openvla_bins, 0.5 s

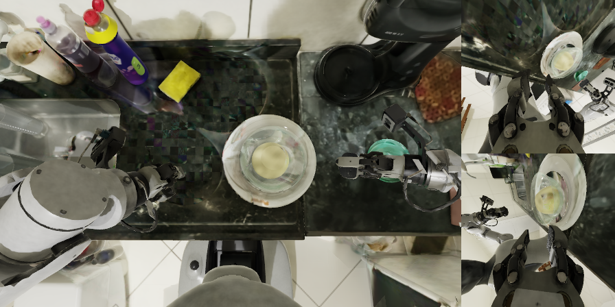R 251 22 536, -87 -7 50, 48 18 86, 37. L -117 49 488, 32 -6 95, 73 -63 -28, 26. Camera 857, -3 -17 -99

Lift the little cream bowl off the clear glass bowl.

107 124 130 151 163 96 135 128 128 128 128 128 128 61
